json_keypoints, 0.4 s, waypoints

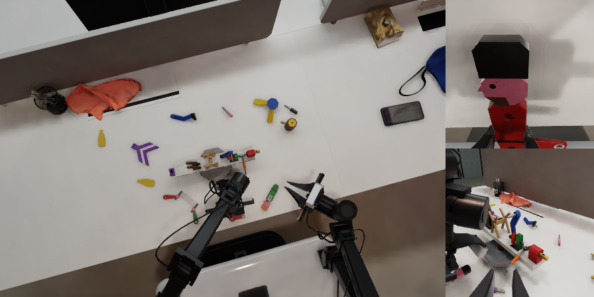R 284 -201 203, 69 72 -6, 72 -69 0, 16. L 247 4 45, -26 1 -97, -6 -100 1, 24. Camera 277 27 1353, 16 -4 -99, -26 -97 0
{"right": {"points": [200.8, -287.2, 210.2, 270.4, -188.0, 202.7, 296.7, -213.2, 202.6]}, "left": {"points": [277.7, 2.8, 160.4, 245.3, -18.2, 44.7, 247.9, 25.5, 44.3]}}

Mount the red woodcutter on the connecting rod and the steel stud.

{"right": {"points": [218.4, -291.8, 194.3, 281.3, -191.4, 168.4, 308.3, -214.6, 168.7]}, "left": {"points": [251.4, 15.2, 180.9, 248.5, 3.4, 61.1, 251.9, 23.1, 60.7]}}
